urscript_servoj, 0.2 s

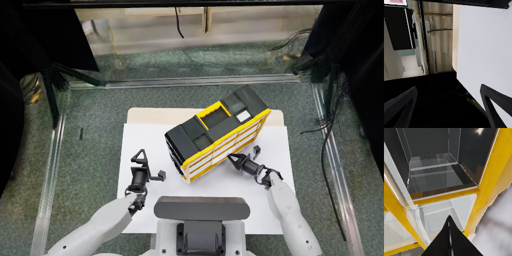R joints 14 -33 12 105 -118 -35 -9, 475 -139 66, 58 78 -26, -23 -15 -96, 0. L joints -18 56 -29 -127 -46 44 3, 442 235 123, 94 -3 -34, -34 1 -94, 89. Camera 73 7 1280, 40 2 -91, 1 -100 -1
servoj([0.2523, -0.5678, 0.2091, 1.8375, -2.0655, -0.6050, -0.1637]) # right
rq_move(255) # right
servoj([-0.3195, 0.9690, -0.5085, -2.2107, -0.7981, 0.7714, 0.0561]) # left
rq_move(2) # left

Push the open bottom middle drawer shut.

servoj([0.3311, -0.5869, 0.1751, 1.8795, -2.0332, -0.6051, -0.0727]) # right
rq_move(218) # right
